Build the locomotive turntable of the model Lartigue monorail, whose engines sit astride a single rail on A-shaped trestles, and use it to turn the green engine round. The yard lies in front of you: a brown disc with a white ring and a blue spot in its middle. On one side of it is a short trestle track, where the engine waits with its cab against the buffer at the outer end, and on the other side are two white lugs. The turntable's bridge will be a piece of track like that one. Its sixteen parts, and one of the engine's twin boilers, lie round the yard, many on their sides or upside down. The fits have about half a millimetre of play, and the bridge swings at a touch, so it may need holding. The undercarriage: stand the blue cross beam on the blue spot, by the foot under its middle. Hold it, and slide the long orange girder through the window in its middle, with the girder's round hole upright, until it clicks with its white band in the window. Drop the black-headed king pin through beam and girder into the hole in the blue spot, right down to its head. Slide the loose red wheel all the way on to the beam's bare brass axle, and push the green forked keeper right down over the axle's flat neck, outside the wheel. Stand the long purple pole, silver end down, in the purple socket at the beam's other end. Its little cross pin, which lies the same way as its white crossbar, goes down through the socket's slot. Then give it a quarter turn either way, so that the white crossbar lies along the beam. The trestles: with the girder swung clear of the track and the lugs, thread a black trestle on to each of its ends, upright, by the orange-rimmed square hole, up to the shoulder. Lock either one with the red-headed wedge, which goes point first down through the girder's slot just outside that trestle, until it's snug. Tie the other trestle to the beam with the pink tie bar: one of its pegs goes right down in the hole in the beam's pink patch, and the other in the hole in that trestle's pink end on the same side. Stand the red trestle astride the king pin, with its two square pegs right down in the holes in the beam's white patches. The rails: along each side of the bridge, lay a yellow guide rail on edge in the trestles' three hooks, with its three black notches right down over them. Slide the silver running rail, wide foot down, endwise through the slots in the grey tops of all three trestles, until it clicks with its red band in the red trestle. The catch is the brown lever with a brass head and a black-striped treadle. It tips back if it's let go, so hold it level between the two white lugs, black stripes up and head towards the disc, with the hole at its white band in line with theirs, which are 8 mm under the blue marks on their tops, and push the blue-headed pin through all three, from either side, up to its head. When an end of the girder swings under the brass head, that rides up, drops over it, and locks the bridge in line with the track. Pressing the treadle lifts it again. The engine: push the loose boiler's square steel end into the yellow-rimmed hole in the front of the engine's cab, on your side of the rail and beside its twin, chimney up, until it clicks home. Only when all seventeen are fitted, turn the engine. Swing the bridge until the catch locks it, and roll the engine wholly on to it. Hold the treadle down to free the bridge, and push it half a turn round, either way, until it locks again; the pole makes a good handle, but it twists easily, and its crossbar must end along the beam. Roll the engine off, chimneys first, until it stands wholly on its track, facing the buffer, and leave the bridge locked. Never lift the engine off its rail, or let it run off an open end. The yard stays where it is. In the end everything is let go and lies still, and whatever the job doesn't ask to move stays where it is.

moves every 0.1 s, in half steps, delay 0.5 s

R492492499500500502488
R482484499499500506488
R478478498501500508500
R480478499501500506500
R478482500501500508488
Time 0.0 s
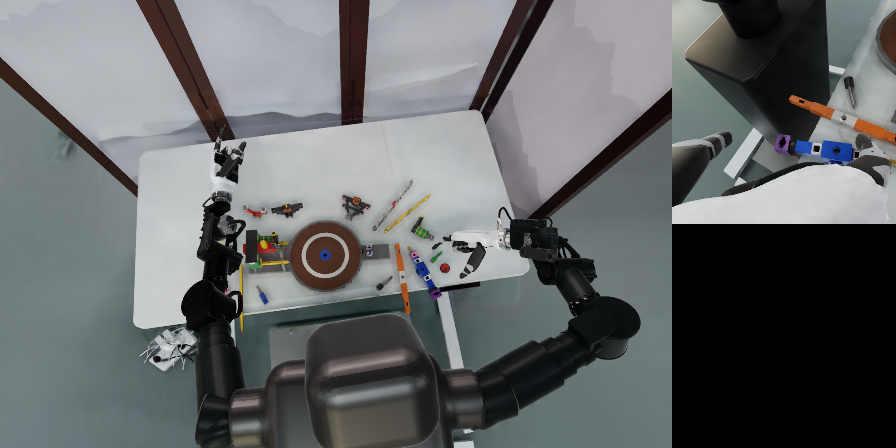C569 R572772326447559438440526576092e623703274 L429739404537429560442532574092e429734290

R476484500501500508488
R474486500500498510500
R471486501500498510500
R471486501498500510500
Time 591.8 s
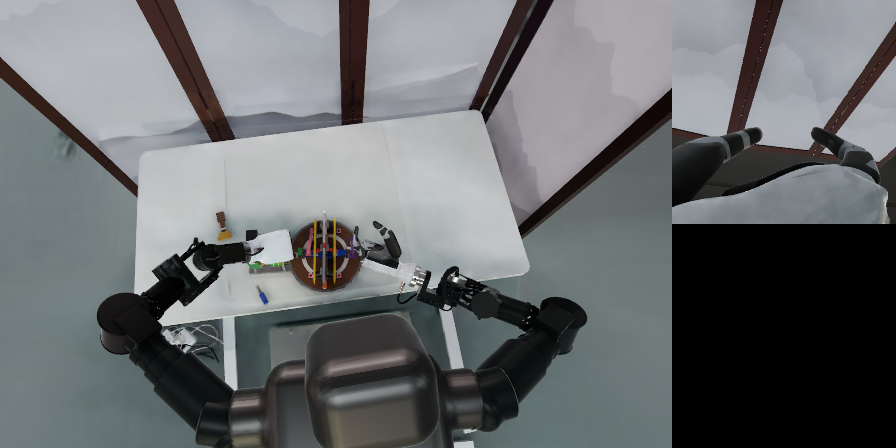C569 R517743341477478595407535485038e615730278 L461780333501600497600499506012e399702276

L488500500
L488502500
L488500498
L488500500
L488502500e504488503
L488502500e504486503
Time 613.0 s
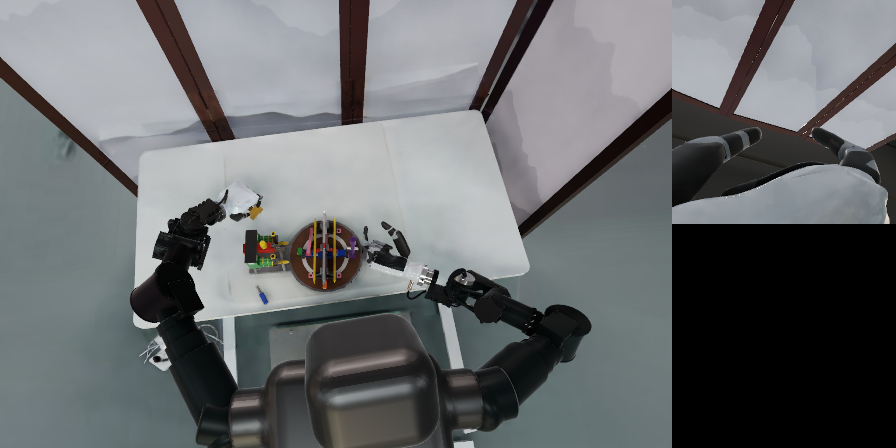C569 R523747342474463589414551495039e617731274 L437781368517598491571494570028e415700290

R500496502507500495500 L520486499502506500490e496496497
R500498502509500495500 L523484498502508500490e496494497
R500498502509500493500 L523484498502508500490
R498498502509500493500 L523484496502508502490
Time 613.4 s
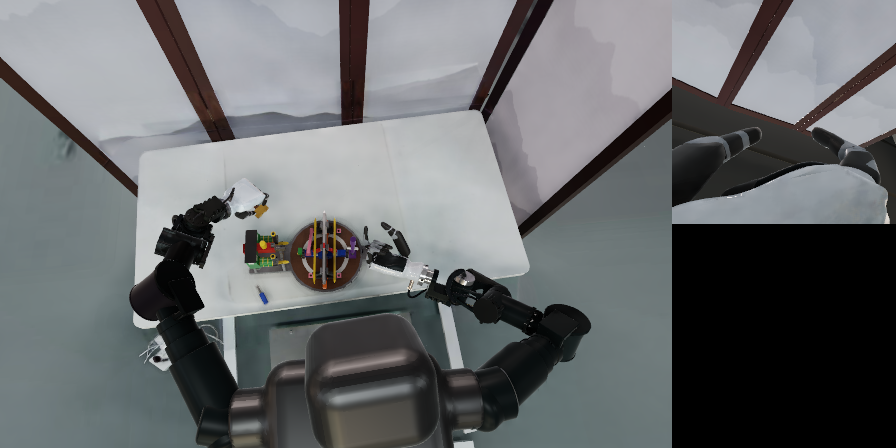C569 R523747342472459587416554498039e617731275 L442778368516598491575494566028e416697291

R498494502509500495500 L527482496502508502490
R500496502509500495500 L527482498502508500490
R500498502509500493500 L527482498502508500490
R499498504507500495500 L521488497502506500490
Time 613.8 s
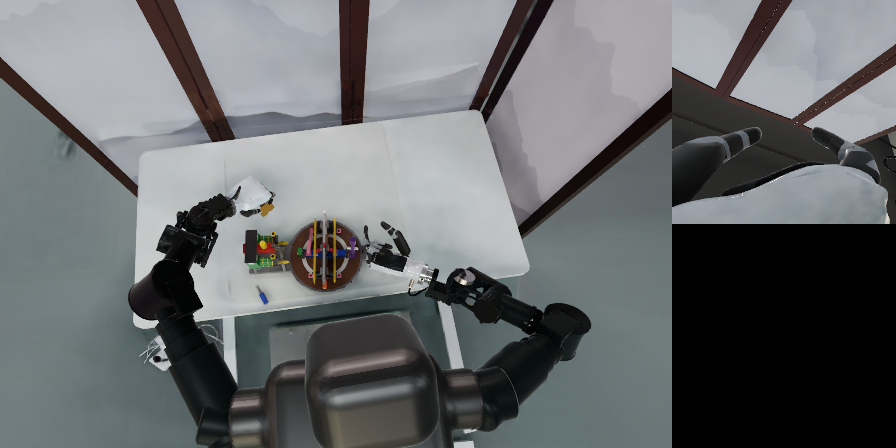C569 R523747343470456585418558501039e617730275 L446775368515599492578493562028e416695290

R499496504507500495500 L523486496502506502490
R500496502509500495500 L525484496502508502490
R500496502509500495500 L527482496502510502490
R500498502509500493500 L527484494502508502490
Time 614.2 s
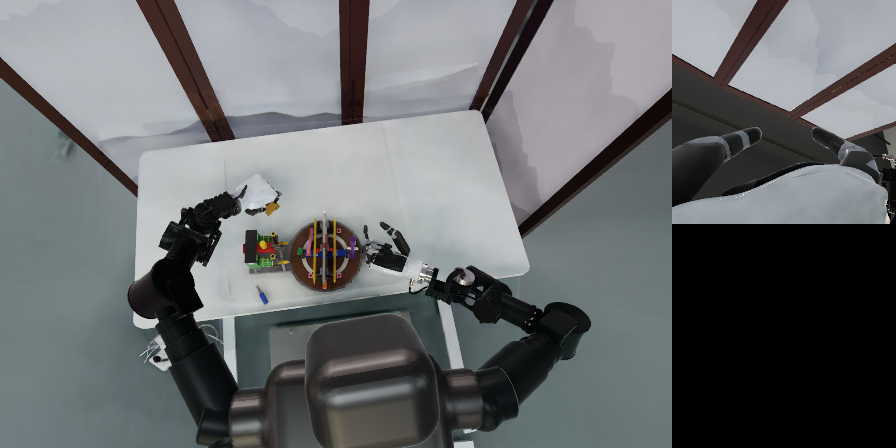C569 R523746343468452582421561504039e616730276 L451771367513599493582494557028e417692291

R499496504509500493500 L527484494502508500490e498494498
R499496504509502493500 L527484494502508500490e498496498
R500496502509502493500 L523486494502508502490
R500496500507500497500 L517488495502506502490
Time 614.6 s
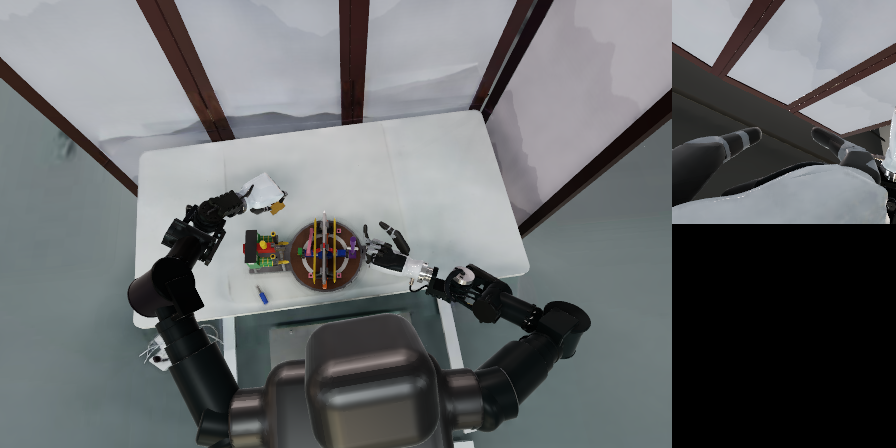C569 R522746343466449579423563507039e616730276 L455768367511599493584494553028e418690291

R500496502507500497500 L521486495502506500490
R500498502509500493500 L523486494502508502490
R500496502511500494500 L527484494502510502490
R499496504509500495500 L530484493502510502490
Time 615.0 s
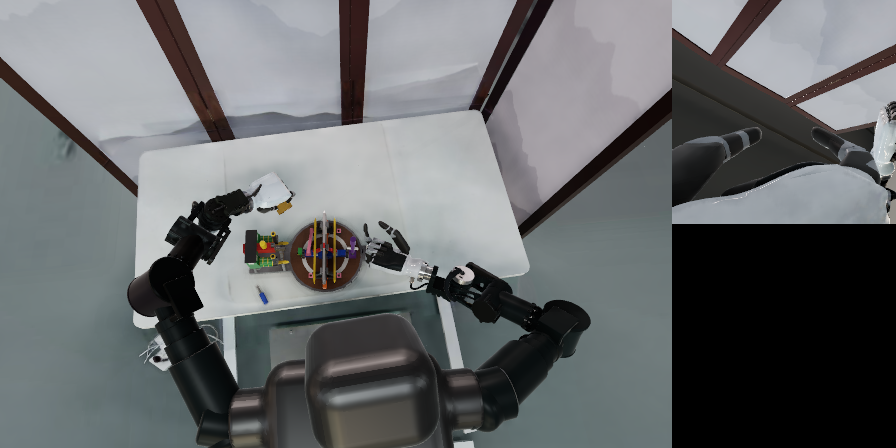C569 R522746343464446576426566512039e616729277 L460765365510599494587494548028e419688290

R499498504509500495500 L528484490502508502490
R500496502509500493500 L528482492504508503490
R498496502509500493500 L528482492504510503490
R498496502507500495500 L521488493502508500490
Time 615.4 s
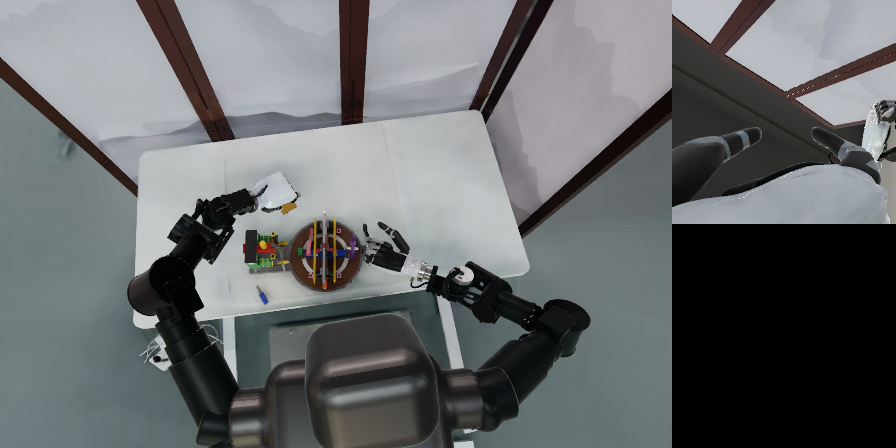C569 R522746343462443573428568515039e616729277 L464763364508600495590495544028e420686290

R500496502507500497500 L521488493502508500490
R500496502509500495500 L524488490502508502490
R499496504511500496500 L528484488502510502490
R497496504511500496500 L528484490503510505490
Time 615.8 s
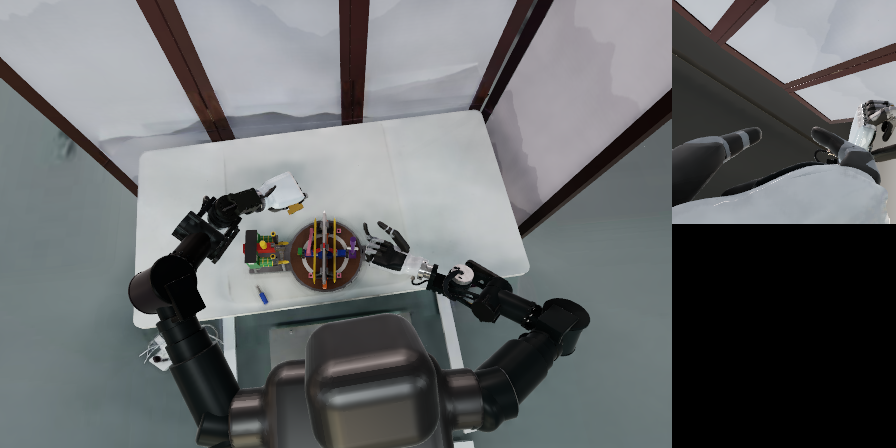C569 R522745343460441570431570519039e616729277 L469760363505600496592496538028e421684290

R498496502509500493500 L528484490503510505490
R498496502509502493500 L528484490504510503490e502494498
R498496502509500495500 L526484490502510502490e502496498
R498496500507500497500 L515492492
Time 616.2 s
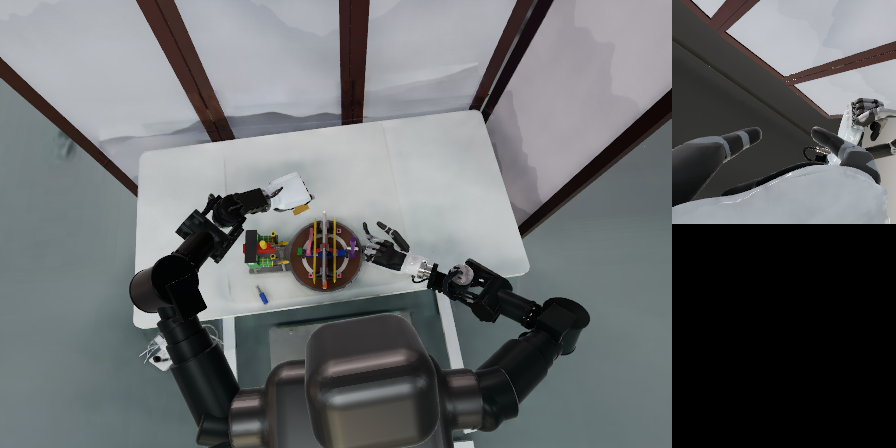C569 R521745344458438566433571523039e616729278 L473757361504600498594497533028e423682290

R498496502507500497500 L516492490502506502490
R496496501509500495500 L522488487503510505490
R498494502511500494500 L527486486503510505490
R498494502511500494500 L529486486504510503490
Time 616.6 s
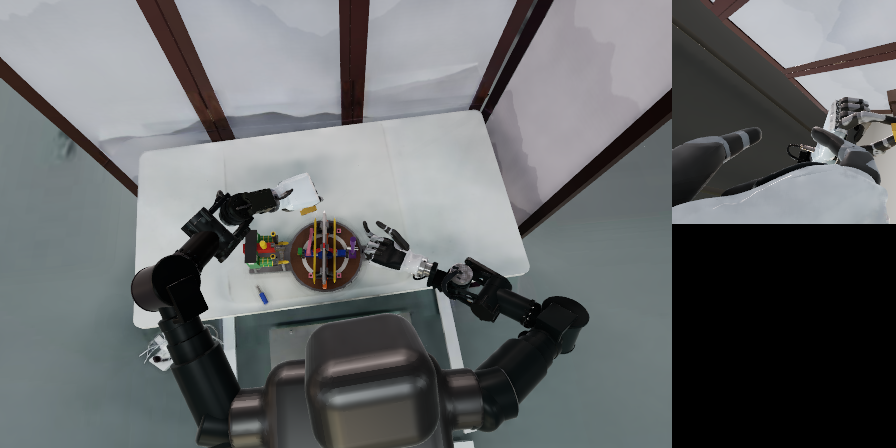C569 R521745344455436562436572528039e615729278 L478754360501600500597499526028e424680290

R497496504511500494500 L527486486504512503490
R499496504511500496500 L526486488503512505490
R500496502509500497500 L520490491501508504490
R498496502509500495500 L518492487501508504490
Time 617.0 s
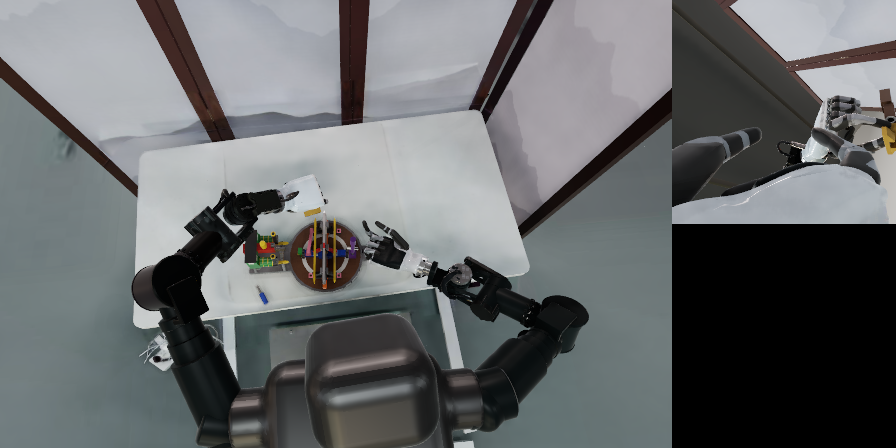C569 R521744344453434559439572532039e615728279 L482752358499600501598501521028e425678290

R496496501513500494500 L521490483503510505490
R495494503513500494500 L525488482505512505490
R497496504513500494500 L525486484505514505490
R497494504513500494500 L525486484503514505490
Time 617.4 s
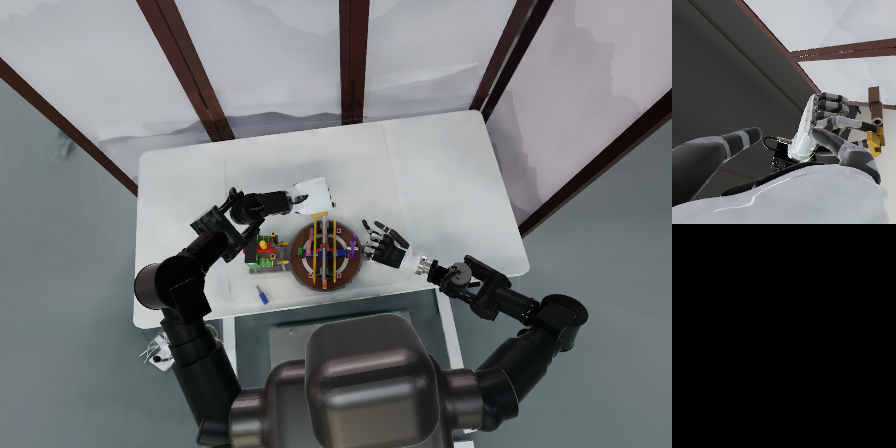C569 R520744344451432554441572537039e615728279 L486749355496600504599503514028e427676289

R498496502509502495500 L518492487501508504490
R496494501511500496500 L517494484503510505490
R494494501515500492500 L519492481505514507490
R495494503517500493500 L522490477505516507490
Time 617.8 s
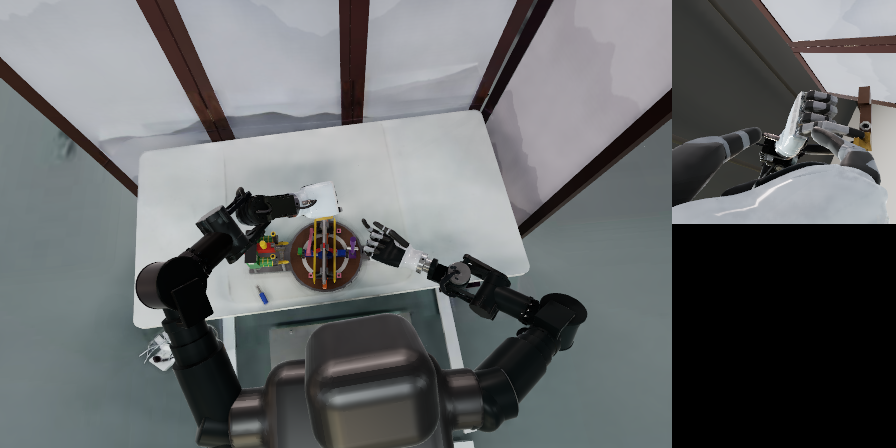C569 R520743344448430548444571543039e615728280 L490747352493600507600506507028e429673289

R495494503515500492500 L522492477505516507490
R495494503520500491500 L516496474507518509490
R495492503524500490500 L513496472506522511490
R495492505522500491500 L511498471506520511490
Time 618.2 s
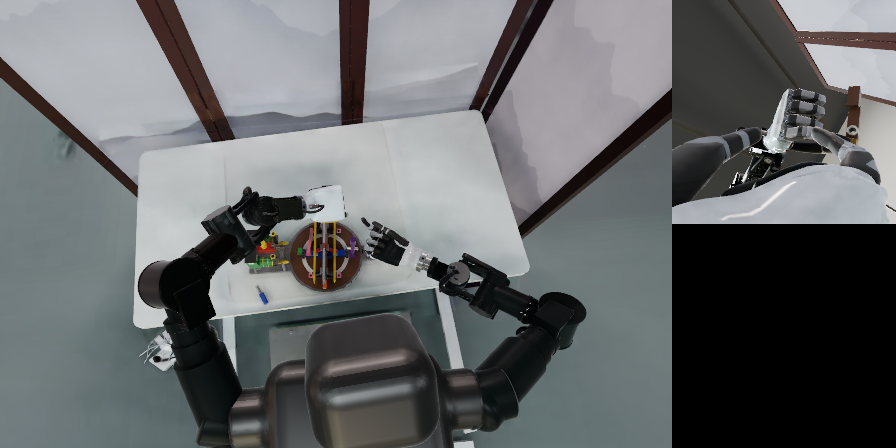C569 R520743345445428542448569550039e614728281 L493746350490599510599510500028e431671288

R493492505522500491500 L500504476508518511490
R493492505522500489500 L492508476508520513490
R493492503522500489500 L487508478506518513490
R493492505528500488500 L494502485503510507490
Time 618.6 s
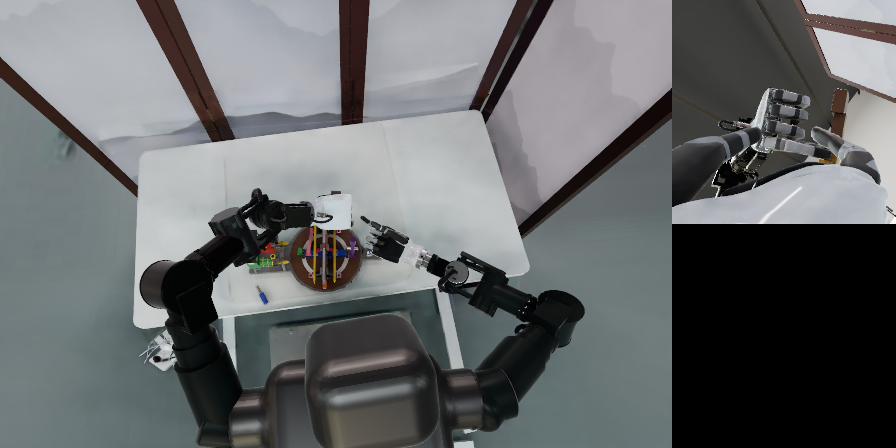C569 R519742345440427532452565559039e614728282 L497744345485598516598516488028e433669287

R493490507532498487500 L499500494
R491488507532498487500
R491488507534500487500
R491490505534498487500
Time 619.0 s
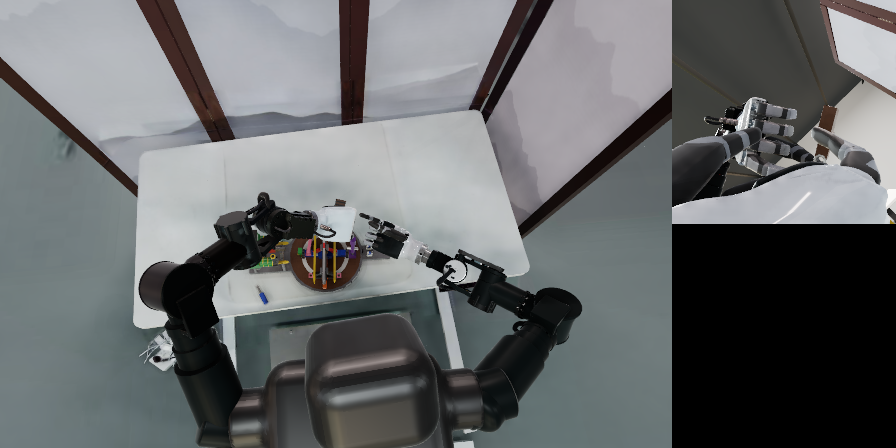C569 R518741346434427520457558569039e613728283 L496746340479595524593526476028e434666286

R491490505532498487500
R491488507534498487500
R491488507534496487500
R491488507534496487500
